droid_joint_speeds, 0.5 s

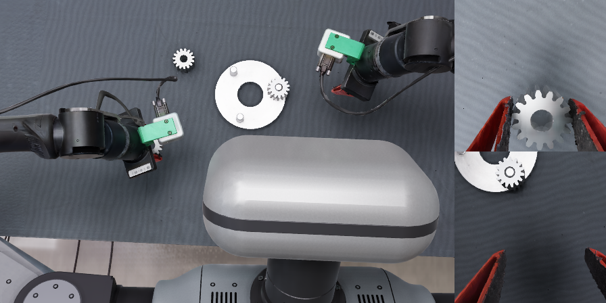R joints 27 138 -55 -21 -70 17, 386 -131 129, 12 31 -94, 93 -37 0, 61. L joints -11 119 -35 36 68 -15, 260 209 84, 10 -31 -94, -95 -32 1, 42. Camera 100 71 1082, 15 0 -99, 2 -100 0

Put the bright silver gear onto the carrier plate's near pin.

[0.00, 0.00, 0.00, 0.00, 0.00, 0.00, 0.28, -0.04, 0.18, -0.05, 0.00, 0.08, -0.11, 1.00]
